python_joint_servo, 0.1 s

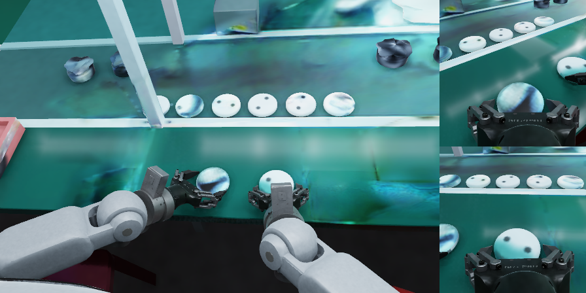R joints -60 45 -17 107 59 -18 41, 496 -187 11, 78 7 -62, 9 -100 -1, 92. L joints 44 -54 34 -100 -54 26 -26, 501 -23 13, 65 -45 -61, -57 -82 0, 93. Camera 1 -200 855, 58 16 -80, 10 -99 -12
right.servo_j([-1.054, 0.793, -0.300, 1.876, 1.021, -0.318, 0.719])
right.gripper.move(0.092)
left.servo_j([0.764, -0.951, 0.591, -1.744, -0.936, 0.460, -0.458])
left.gripper.move(0.093)

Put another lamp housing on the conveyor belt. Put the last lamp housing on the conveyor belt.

right.servo_j([-1.054, 0.800, -0.297, 1.868, 1.014, -0.320, 0.714])
right.gripper.move(0.065)
left.servo_j([0.762, -0.953, 0.592, -1.736, -0.936, 0.458, -0.455])
left.gripper.move(0.066)
